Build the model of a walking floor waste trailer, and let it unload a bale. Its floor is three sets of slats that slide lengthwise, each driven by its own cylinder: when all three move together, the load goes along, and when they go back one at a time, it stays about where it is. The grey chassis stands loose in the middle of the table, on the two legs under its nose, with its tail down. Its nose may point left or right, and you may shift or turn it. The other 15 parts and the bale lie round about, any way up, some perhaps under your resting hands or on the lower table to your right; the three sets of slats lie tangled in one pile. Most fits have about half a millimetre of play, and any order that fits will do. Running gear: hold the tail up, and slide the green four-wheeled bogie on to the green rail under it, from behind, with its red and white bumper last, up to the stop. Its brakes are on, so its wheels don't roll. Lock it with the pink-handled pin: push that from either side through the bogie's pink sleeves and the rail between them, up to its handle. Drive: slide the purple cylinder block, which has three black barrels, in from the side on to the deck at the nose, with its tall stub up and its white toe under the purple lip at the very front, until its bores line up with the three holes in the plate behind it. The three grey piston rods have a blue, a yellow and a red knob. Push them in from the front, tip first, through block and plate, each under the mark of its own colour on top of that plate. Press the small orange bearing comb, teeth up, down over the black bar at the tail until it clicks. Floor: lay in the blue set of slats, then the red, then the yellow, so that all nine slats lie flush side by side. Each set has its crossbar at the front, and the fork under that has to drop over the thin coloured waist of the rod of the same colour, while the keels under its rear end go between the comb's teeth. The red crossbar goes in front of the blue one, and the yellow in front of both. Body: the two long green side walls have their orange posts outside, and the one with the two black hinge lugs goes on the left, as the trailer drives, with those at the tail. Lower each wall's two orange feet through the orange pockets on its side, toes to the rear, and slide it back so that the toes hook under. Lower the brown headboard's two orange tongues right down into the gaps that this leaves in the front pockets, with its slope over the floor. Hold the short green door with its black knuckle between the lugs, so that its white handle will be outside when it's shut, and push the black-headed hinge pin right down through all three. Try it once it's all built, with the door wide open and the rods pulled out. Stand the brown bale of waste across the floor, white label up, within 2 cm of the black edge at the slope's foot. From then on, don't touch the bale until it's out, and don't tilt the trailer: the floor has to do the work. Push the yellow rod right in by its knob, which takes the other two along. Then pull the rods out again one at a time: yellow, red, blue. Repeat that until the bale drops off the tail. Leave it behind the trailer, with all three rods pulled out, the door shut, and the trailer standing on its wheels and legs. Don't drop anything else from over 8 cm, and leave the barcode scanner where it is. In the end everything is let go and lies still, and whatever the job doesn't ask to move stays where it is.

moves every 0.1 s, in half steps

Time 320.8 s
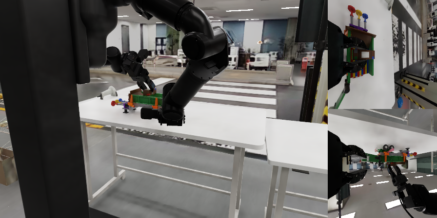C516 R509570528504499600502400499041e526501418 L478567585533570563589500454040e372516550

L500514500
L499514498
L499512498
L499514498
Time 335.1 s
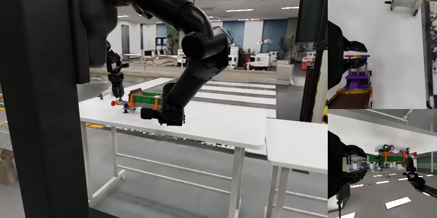C516 R509570528504499600502400499041e526501418 L426587622508599515589500454020e368494567

L512474497
L510488497
L503496498
hold
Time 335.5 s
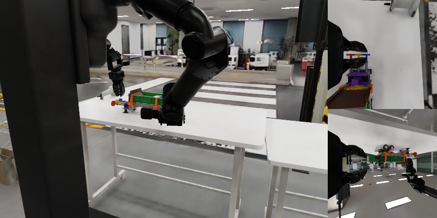C516 R509570528504499600502400499041e526501418 L428584621508598516589500454020e367493567

hold
hold
hold
L489502486
L483504471
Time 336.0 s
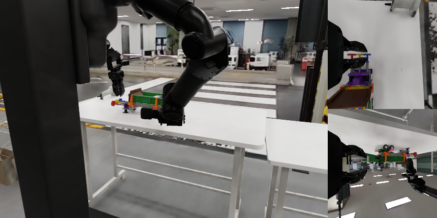C516 R509570528504499600502400499041e526501418 L426584620508598516589500454020e365494567

L480506463
L487506463
L493510476
L496514486
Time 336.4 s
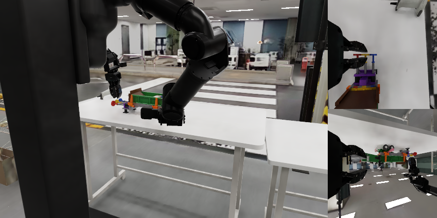C516 R509570528504499600502400499041e526501418 L424585614508598515589500454020e359497564

L499520494
L501528497
L514520492
L527510484
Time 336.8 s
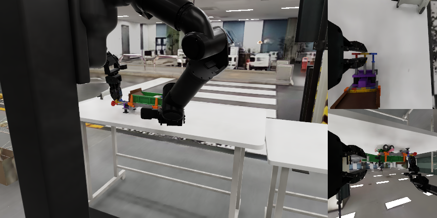C516 R509570528504499600502400499041e526501418 L425589613508598516589500454020e360499563

L539502479
L548502471
L555500467
L550500470
